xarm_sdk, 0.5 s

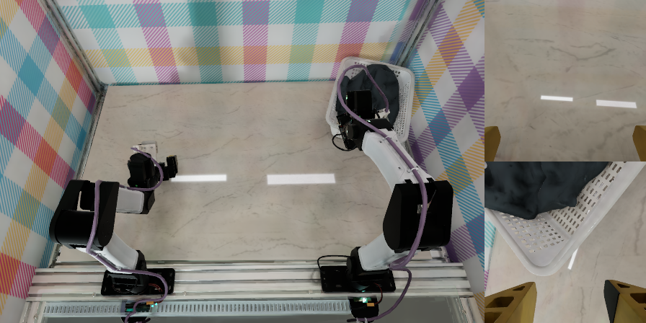R 409 -320 163, 60 -19 -78, -79 -32 -53, 46. L 378 296 57, 86 6 -51, 8 -100 1, 93. Camera -172 -2 965, 51 1 -86, -1 -100 -2
right.set_servo_cartesian([409.4, -319.9, 163.4, -145.9, -19.9, -80.6])
right.set_gripper_position(422)
left.set_servo_cartesian([377.9, 296.3, 57.2, 178.7, -59.3, 5.5])
left.set_gripper_position(850)

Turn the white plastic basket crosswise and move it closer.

right.set_servo_cartesian([417.3, -350.4, 156.7, -154.4, -6.9, -98.0])
right.set_gripper_position(417)
